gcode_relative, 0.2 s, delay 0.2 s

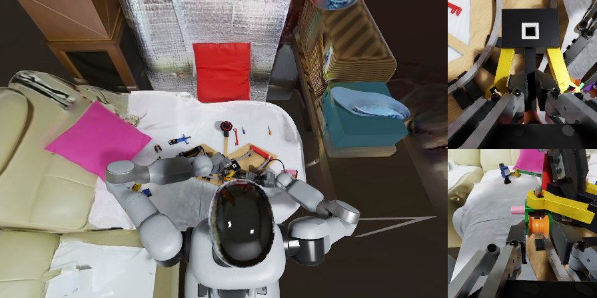R 393 -15 134, 16 95 -27, 99 -16 2, 30. L 443 7 156, 26 -44 -86, -87 -50 -1, 12. Camera -80 34 1396, 47 -1 -88, -2 -100 -1

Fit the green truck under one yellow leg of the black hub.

T1 G91 G1 X-3.9 Y-4.6 Z0.0 A0.0 B0.0 C-4.0 S0.1
T2 G91 G1 X0.2 Y1.0 Z-1.4 A0.2 B0.1 C0.1 S0.0
